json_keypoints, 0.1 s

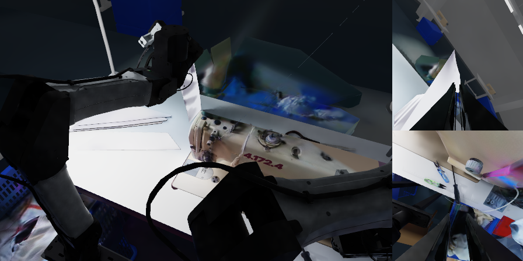R 185 -340 186, 18 9 -98, 43 -91 -1, 30. L 500 127 330, 96 26 -11, 24 -56 80, 8. Camera -126 -177 701, 65 29 -71, 41 -91 0
{"right": {"points": [163.1, -351.3, 303.1, 174.2, -317.7, 185.7, 195.3, -362.7, 185.4]}, "left": {"points": [385.2, 95.8, 343.7, 503.8, 118.7, 341.4, 496.9, 134.5, 318.8]}}

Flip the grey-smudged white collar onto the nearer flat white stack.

{"right": {"points": [163.1, -351.3, 303.3, 174.1, -317.6, 185.9, 195.5, -362.9, 185.6]}, "left": {"points": [384.9, 96.6, 357.1, 502.4, 123.0, 356.6, 498.2, 133.9, 340.3]}}
